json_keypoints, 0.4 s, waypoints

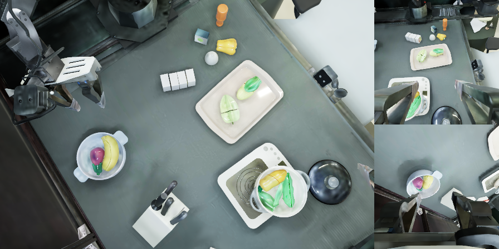R 237 -230 175, 2 52 -85, -80 53 30, 54. L -127 174 282, 0 -75 -66, -100 3 -4, 55. Camera 161 26 758, -12 -17 -98, -82 57 0
{"right": {"points": [234.9, -292.7, 277.6, 266.7, -250.0, 163.8, 207.6, -210.9, 186.3]}, "left": {"points": [-127.3, 264.4, 361.2, -164.0, 175.4, 280.4, -89.4, 173.0, 283.7]}}

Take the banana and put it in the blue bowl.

{"right": {"points": [232.2, -297.5, 284.5, 264.7, -254.4, 171.0, 205.5, -214.8, 193.7]}, "left": {"points": [-127.1, 264.5, 361.2, -164.0, 175.5, 280.5, -89.4, 173.1, 283.6]}}
